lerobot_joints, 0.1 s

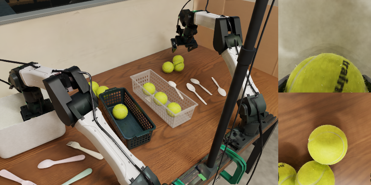R joints -19 142 134 -57 1 7, 545 -448 112, 38 -15 -91, -44 -90 -3, 92. L joints 12 146 132 -69 2 18, 506 365 52, 12 1 -99, -9 -100 -2, 65. Camera -193 437 655, 63 -49 -60, -61 -79 1
{"right_j1.pos": -18.9, "right_j2.pos": 141.5, "right_j3.pos": 134.0, "right_j4.pos": -57.4, "right_j5.pos": 0.6, "right_j6.pos": 6.8, "right_grip.pos": 100, "left_j1.pos": 11.9, "left_j2.pos": 145.6, "left_j3.pos": 132.5, "left_j4.pos": -69.2, "left_j5.pos": 1.6, "left_j6.pos": 18.2, "left_grip.pos": 70}

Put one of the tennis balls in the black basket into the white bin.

{"right_j1.pos": -18.9, "right_j2.pos": 141.5, "right_j3.pos": 134.0, "right_j4.pos": -57.4, "right_j5.pos": 0.6, "right_j6.pos": 6.8, "right_grip.pos": 100, "left_j1.pos": 12.1, "left_j2.pos": 146.5, "left_j3.pos": 133.0, "left_j4.pos": -69.1, "left_j5.pos": 0.4, "left_j6.pos": 18.2, "left_grip.pos": 25}
